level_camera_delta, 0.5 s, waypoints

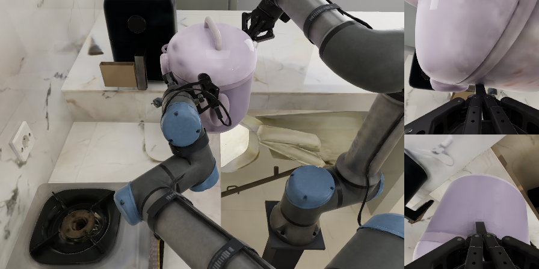R 132 549 914, -58 75 -32, 70 25 -67, 0. L -71 561 705, -10 42 90, 38 85 -36, 0. Camera 761, 0 73 69, 100 0 0

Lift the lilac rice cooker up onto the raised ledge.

R512498513500497501501 L523497519500499500499
